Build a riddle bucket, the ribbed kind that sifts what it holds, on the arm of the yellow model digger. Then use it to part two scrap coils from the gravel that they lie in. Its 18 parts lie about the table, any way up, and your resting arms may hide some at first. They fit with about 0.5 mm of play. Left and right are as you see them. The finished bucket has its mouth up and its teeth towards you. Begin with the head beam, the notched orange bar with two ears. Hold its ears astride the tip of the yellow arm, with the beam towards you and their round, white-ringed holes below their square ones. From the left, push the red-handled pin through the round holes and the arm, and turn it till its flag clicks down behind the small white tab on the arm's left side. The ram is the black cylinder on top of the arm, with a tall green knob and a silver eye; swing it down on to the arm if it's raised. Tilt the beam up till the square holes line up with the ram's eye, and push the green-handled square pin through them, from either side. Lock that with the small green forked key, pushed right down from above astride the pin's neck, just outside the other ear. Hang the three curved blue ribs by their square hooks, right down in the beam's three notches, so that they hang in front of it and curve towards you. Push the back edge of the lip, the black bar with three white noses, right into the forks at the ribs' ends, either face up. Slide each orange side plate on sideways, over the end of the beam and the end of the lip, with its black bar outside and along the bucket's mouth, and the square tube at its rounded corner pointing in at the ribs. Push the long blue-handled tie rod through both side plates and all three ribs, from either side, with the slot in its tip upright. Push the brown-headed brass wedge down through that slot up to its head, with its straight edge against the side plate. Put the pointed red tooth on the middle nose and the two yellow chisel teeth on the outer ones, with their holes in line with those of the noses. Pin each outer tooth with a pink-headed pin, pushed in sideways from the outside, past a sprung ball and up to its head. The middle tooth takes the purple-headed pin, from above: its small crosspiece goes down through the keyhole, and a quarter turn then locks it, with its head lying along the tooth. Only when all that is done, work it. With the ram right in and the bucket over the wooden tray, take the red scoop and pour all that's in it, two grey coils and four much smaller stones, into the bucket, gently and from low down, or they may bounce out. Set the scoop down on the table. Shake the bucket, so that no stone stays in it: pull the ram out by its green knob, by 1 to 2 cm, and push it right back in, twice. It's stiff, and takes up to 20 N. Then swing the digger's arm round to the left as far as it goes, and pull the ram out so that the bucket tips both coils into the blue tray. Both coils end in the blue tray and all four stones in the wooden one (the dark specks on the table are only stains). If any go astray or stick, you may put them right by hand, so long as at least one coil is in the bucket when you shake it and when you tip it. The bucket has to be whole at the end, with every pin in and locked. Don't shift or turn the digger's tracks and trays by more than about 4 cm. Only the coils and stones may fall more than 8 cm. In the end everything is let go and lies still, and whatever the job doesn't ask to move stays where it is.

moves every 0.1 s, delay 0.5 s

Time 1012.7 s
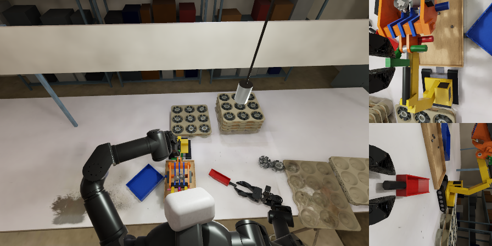C550 R588806365418526551553500585038e611746269 L492738390527593524499476597016e417658322

L500499492
L500499492497500500490
L500499491
L500500491
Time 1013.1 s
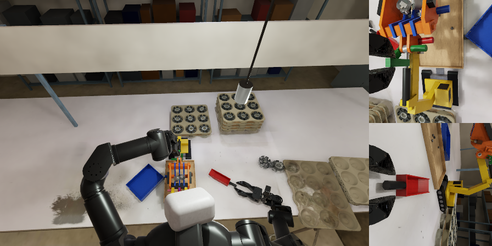C550 R588806365418526551553500585038e611746269 L492738390527594523499477597016e417658322

L500500491498500500490
L500500492
L500500493
L500500494
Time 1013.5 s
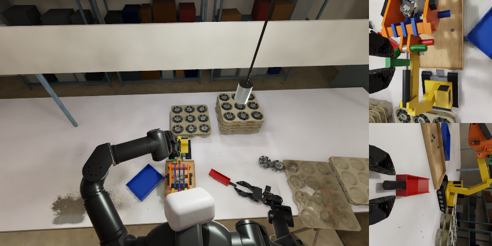C550 R588806365418526551553500585038e611746269 L492738389527594522498478598016e417658322

L500500494
L500500494
L500500494
L500500495
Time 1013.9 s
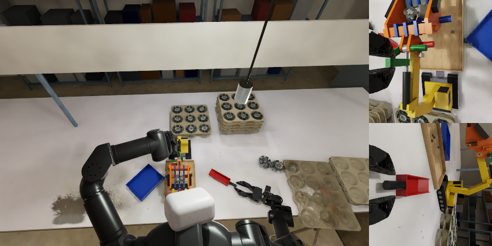C550 R588806365418526551553500585038e611746269 L492738388527594521498478598016e417658321

L500500495
L500500495
L500500495
L500500495
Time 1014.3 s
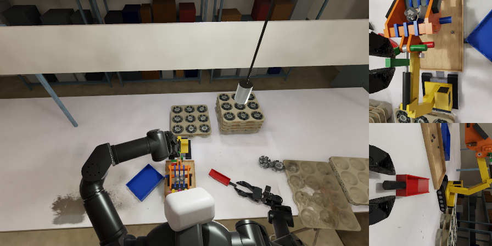C550 R588806365418526551553500585038e611746269 L492738387527594521498479598016e417658321

L500500495
L500500495
L500500495
L500501498
L500501501500500500490
L500501503
L500501505501500500490
L500502507502500500490
L500502509503500500490
L500502510504500500490
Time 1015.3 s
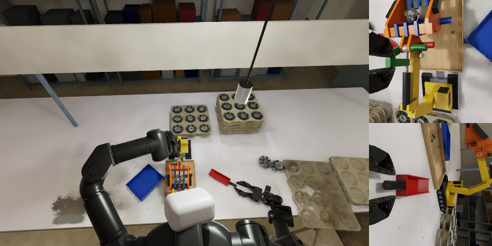C550 R588806365418526551553500585038e611746269 L492738387527594521498479598016e417658321

L499502511505501501490
L499502511504501501490
L499502510504500500490
L499501511503500500490
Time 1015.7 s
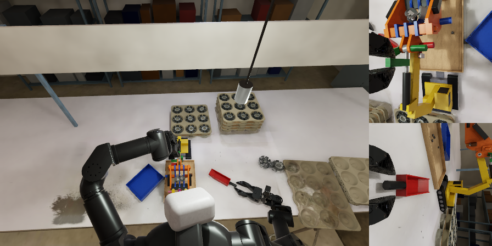C550 R588806365418526551553500585038e611746269 L492738387527594521498479598016e417658322

L499500511
L499500511
L498499512
L498499513503500500490
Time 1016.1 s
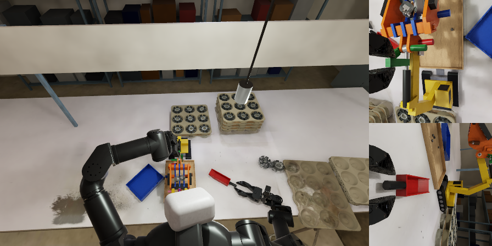C550 R588806365418526551553500585038e611746269 L492738389527594523499477597016e417658322

L498498513503500500490
L498498515504500501490
L498498515504500501490
L498498514504499500490
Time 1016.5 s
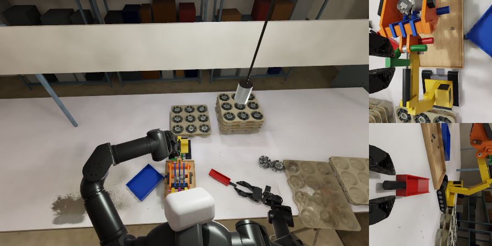C550 R588806365418526551553500585038e611746269 L492738390527594522499477597016e417658322

L498497513504499500490
L498497513504499500490
L498497513504499500490
L498497513504499500490
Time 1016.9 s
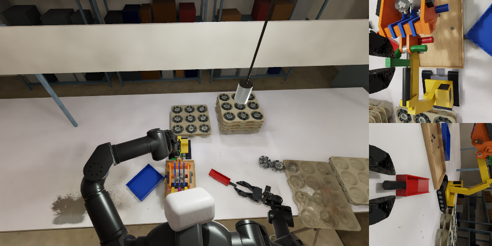C550 R588806365418526551553500585038e611746269 L492739390527594522500477597017e418658322

L498497513504499500490
L498497513504499500490
L498497513504499500490
L498497513504499500490
L498497513504499500490
L498497513504499500490
L498497513504499500490
L498497513504499500490
L498497510503499500490
L498497507
L498497505502499500490
L498497503
L499497501500499500490
L499497499
L499498498
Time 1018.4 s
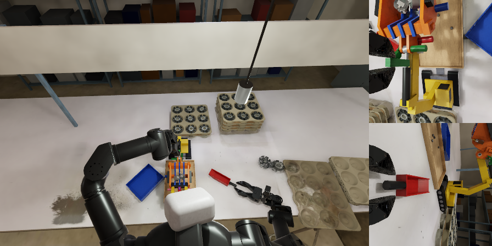C550 R588806365418526551553500585038e611746269 L492739390527594522500477597017e418658322

L499498497499499500490
L499498495
L499498494
L499498495
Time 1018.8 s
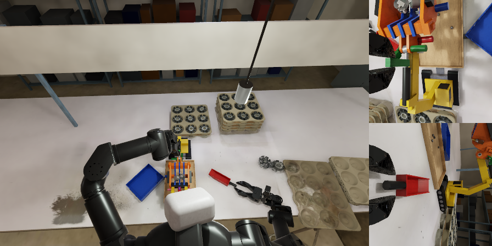C550 R588806365418526551553500585038e611746269 L492739390527594522499477597017e418658322

L499499495498500500490
L499499494
L499499493
L499499493498500500490
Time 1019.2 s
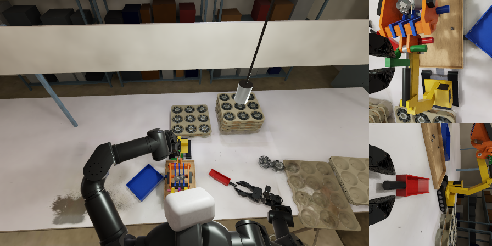C550 R588806365418526551553500585038e611746269 L492738390526594522499477597016e418658322

L499499492
L499499492497500500490
L499499492
L499500494
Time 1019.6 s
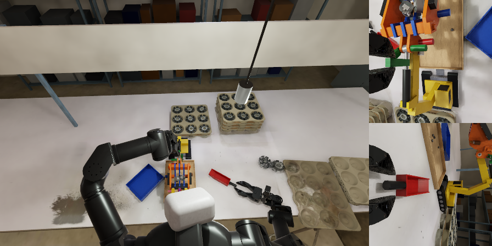C550 R588806365418526551553500585038e611746269 L492738389527594522499478597016e418658322

L499500495
L499500496
L499500496
L499500496
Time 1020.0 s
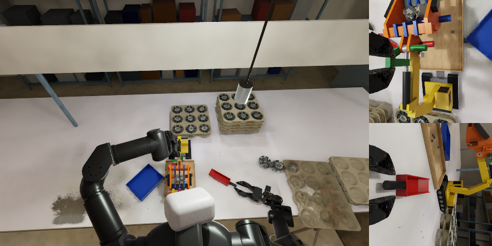C550 R588806365418526551553500585038e611746269 L492738388527594520499479598016e417658322

L499500496
L499500496
L499500496
L499500496
L499500496
L499500496
L499500496
L499500496
L499500499500500500490
L499501502
L499501504501500500490
L499501506502500500490
L499501508503500500490
L499501509504500500490
L499501511504500501490
L499501512504500501490
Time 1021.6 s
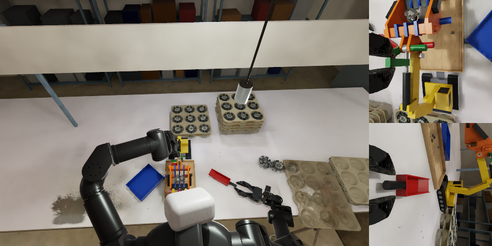C550 R588806365418526551553500585038e611746269 L492738387527594520499479598016e417658322

L499501512504500500490
L499501511504500500490
L499501512504500500490
L498500511503500500490
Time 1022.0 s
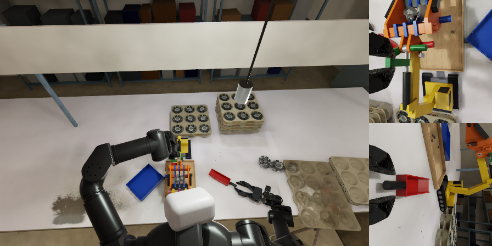C550 R588806365418526551553500585038e611746269 L492738388527594521499478598016e417658321

L498499512503500500490
L498499512
L498498514503500501490
L498498515503500501490
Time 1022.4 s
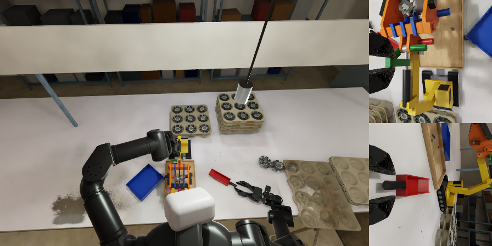C550 R588806365418526551553500585038e611746269 L492738389527594523499477597016e417658322

L498498515504499500490
L498497515504499500490
L498497514504499500490
L498497513504499500490
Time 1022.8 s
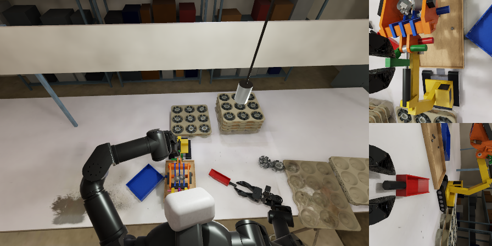C550 R588806365418526551553500585038e611746269 L492738390527594522500477597016e417658322

L498497513504500500490
L498497513504500500490
L498497513504499500490
L498497513504499500490
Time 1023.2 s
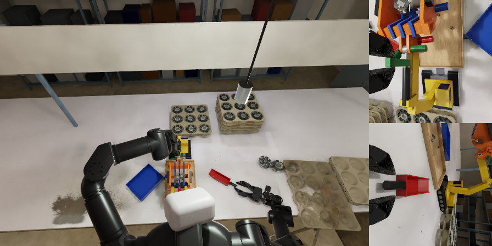C550 R588806365418526551553500585038e611746269 L492739390527594522500478597017e418658322

L498497513504499500490
L498497513504499500490
L498496513504499500490
L498496513504499500490
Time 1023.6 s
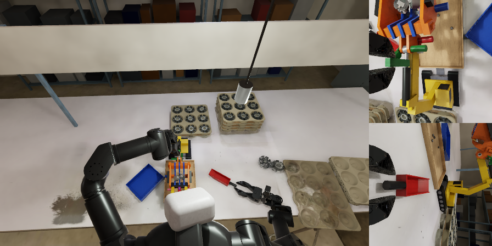C550 R588806365418526551553500585038e611746269 L492739390527594521500478597017e418658322

L498497513504499500490
L497497513504499500490
L498496513504499500490
L493498510504502500490
L488499506504505500490
L487499506504504500490
L481499505502503501490
L477500505502505501490
L480500505501503501490
L481500506501503501490
L480500506501506501490
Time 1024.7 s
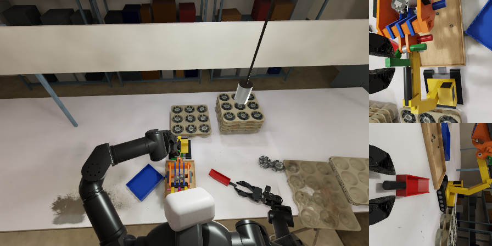C550 R588806365418526551553500585038e611746269 L491739390529593522506475597017e415659321

L480500506500504501490
L480500507500504501490
L479500508500505501490
L481500508501503501490
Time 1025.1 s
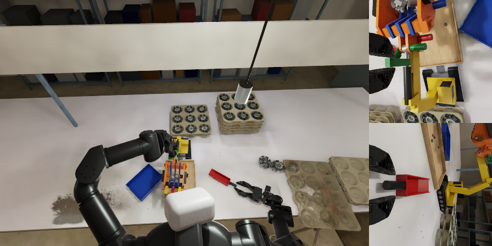C550 R588806365418526551553500585038e611746269 L487739391531593521514474596017e410660319

L481500509501504501490
L479500510501506501490
L480500510501503501490
L480500511501503501490
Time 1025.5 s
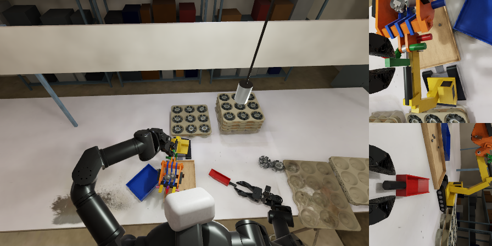C550 R588806365418526551553500585038e611746269 L483739391533593518524474594017e407661317

L478500512501505501490
L479500512501503501490
L480500513501503501490
L478500514501505501490
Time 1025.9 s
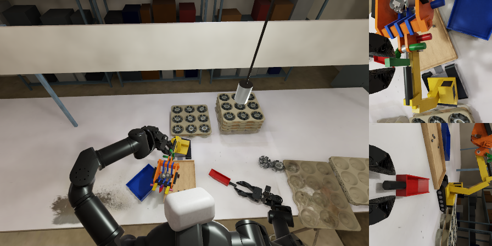C550 R588806365418526551553500585038e611746269 L479739392534593514533474591017e404663316

L480500514501503501490
L480500514502503501490
L480500515502504501490
L481500515502503501490
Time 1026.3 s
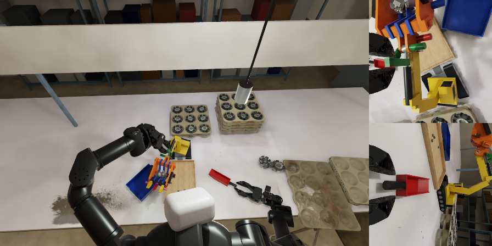C550 R588806365418526551553500585038e611746269 L475739393536593511541474588017e403665316

L482500515502502501490
L483500515502503501490
L483500515502502501490
L485500515502501501490
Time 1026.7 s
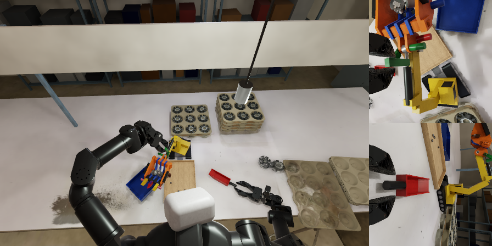C550 R588806365418526551553500585038e611746269 L470739395537593507549475583017e403667317

L486500514502501501490
L487500514502501501490
L488500514502501501490
L489500513
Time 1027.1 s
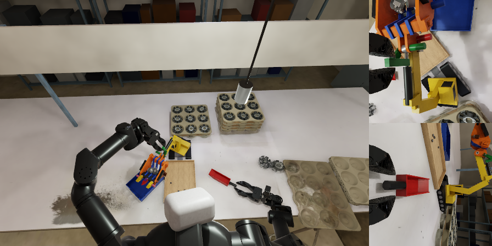C550 R588806365418526551553500585038e611746269 L466739397537593504556474579017e403670319

L490500512502500501490
L491499512
L493499511502500500490
L493499510
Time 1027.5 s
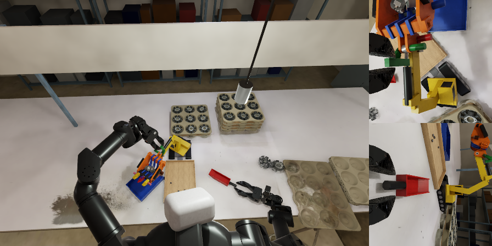C550 R588806365418526551553500585038e611746269 L464739398537593501560475576017e405672321

L494499510502500500490e506497503
L494499510e508497504
L493500510502500501490
L494499510502501501490
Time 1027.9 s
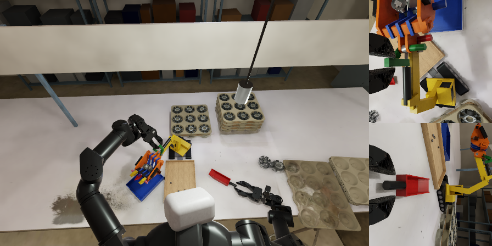C550 R588806365418526551553500585038e611746269 L462739400537593500562475574017e407673322

L494499510
L495499509502500500490
L495499509501500499490
L495499509501500500490
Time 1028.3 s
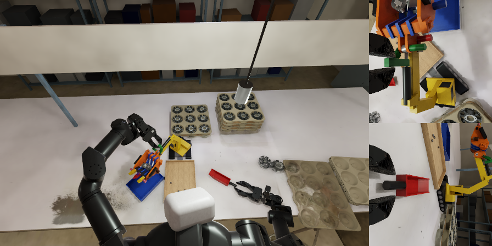C550 R588806365418526551553500585038e611746269 L460739401537593499564475572017e408673323

L495499509
L496499508
L497499507e503496500
L497499507e503496500
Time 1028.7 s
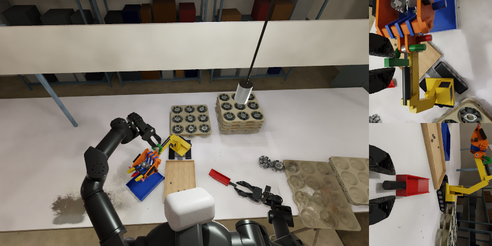C550 R588806365418526551553500585038e611746269 L459739402537593498567475570017e410674325

L497499507
L497499507
L497499507
L497499507
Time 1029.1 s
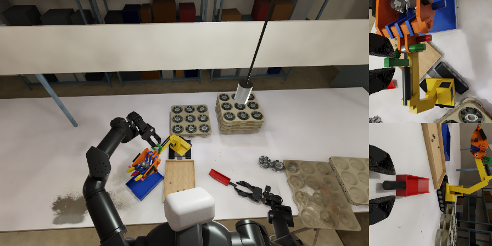C550 R588806365418526551553500585038e611746269 L459739402537593498568475569017e412675326

L497499507
L497499507
L497499507
L497499507
L497499507
L497499507
L497499504501497500490
L497498501500496501490
L496497499500496502490
L496497496499497502490
L494497494498499502490
L493497493498500502490
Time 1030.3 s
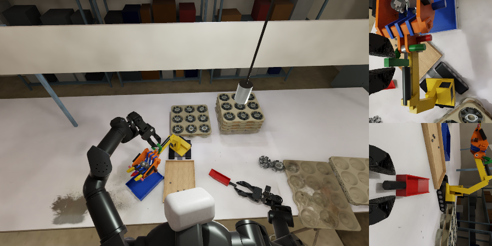C550 R588806365418526551553500585038e611746269 L459739402536593498568475569017e412674325

L493498493498500502490e500490497
L492498492e499489496
L492499493
L492500493
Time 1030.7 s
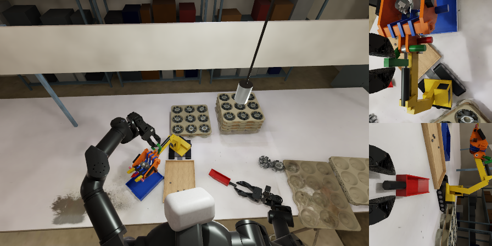C550 R588806365418526551553500585038e611746269 L458739402535594498565477573016e411672324

L492501493
L492501492
L492502492
L492502493
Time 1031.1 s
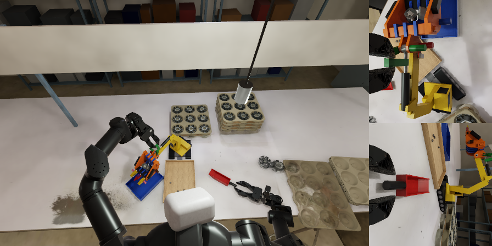C550 R588806365418526551553500585038e611746269 L456738400534594497565479573016e410669323

L492503493500500500490
L492503493e494493493
L493502494e497493495
L494503494500501501490
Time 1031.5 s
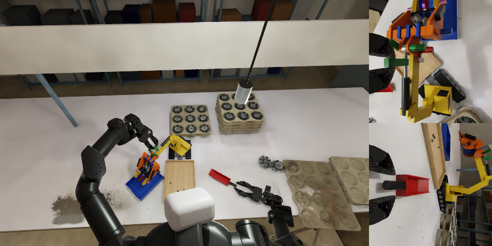C550 R588806365418526551553500585038e611746269 L454739398534594497565479573016e408668321

L494504494501501500490
L493504494
L493504494
L493505494500500500490
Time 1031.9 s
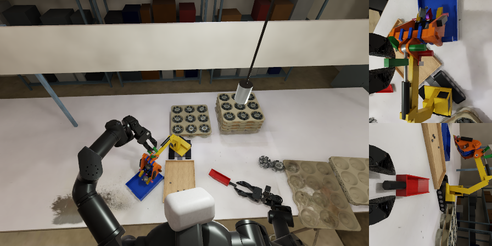C550 R588806365418526551553500585038e611746269 L453739396535594498564478573016e405667319

L493505493
L493505493
L493505494500501501490
L493506494
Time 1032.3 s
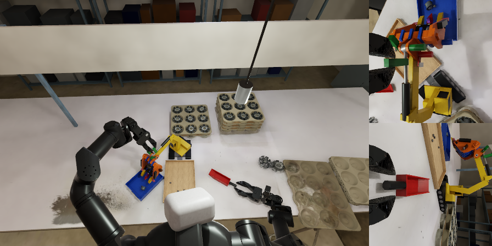C550 R588806365418526551553500585038e611746269 L452740395536593500564476573017e404666318

L493506494500501500490
L493506494
L493507494500500500490
L493507494
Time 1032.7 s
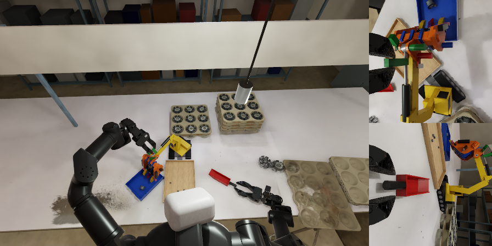C550 R588806365418526551553500585038e611746269 L452741394537593501564474572017e402666316

L492508493
L492508493500500501490
L493508494
L494507495
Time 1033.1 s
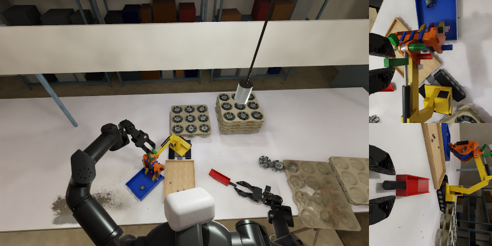C550 R588806365418526551553500585038e611746269 L451741394538592503564471572017e400667315

L494506495
L494506495
L494506495
L494506495
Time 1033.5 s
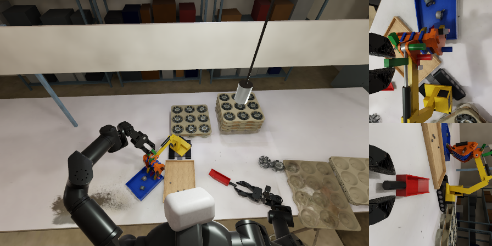C550 R588806365418526551553500585038e611746269 L450742393540592505563469571017e398667314

L494506495
L494506495
L494506495
L494506495
L494506495
L494506495
L494506495
L494506495498501501521
L494506495498501501521
L494506496498500502519
L498503499499500501507
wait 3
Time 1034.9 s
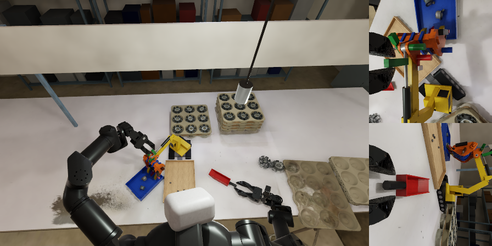C550 R588806365418526551553500585038e611746269 L450742393540592504563469571024e398667313

hold
hold
hold
hold
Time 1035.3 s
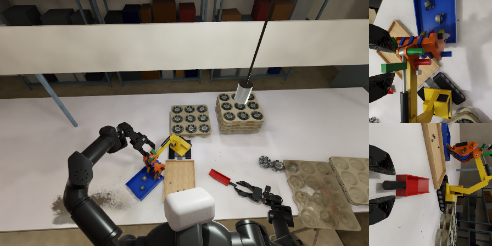C550 R588806365418526551553500585038e611746269 L449744392538592503564471571036e398667313

hold
L495484501e499494496
L486454502502499499500e499482490
L483444504503498499500e498478487
L488467504503498499500e499487492
L495493501
L497502500
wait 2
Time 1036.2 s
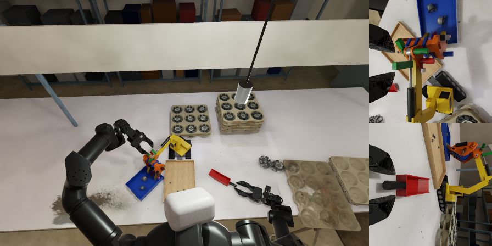C550 R588806365418526551553500585038e611746269 L447733392540592503564470571037e398664312

hold
hold
hold
hold
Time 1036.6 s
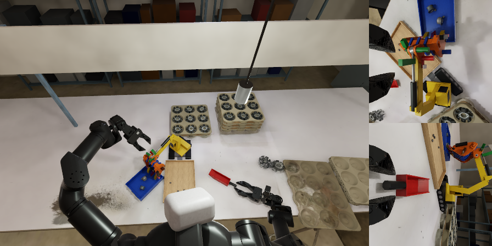C550 R588806365418526551553500585038e611746269 L445728392540592505563469571037e398661310

hold
hold
hold
hold
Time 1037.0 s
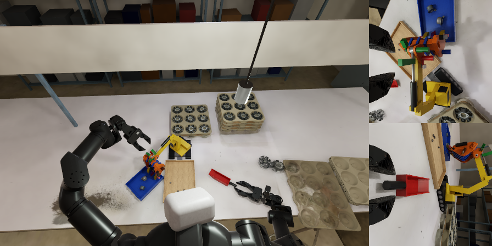C550 R588806365418526551553500585038e611746269 L444728392540592505563469572037e398661310

hold
hold
hold
hold
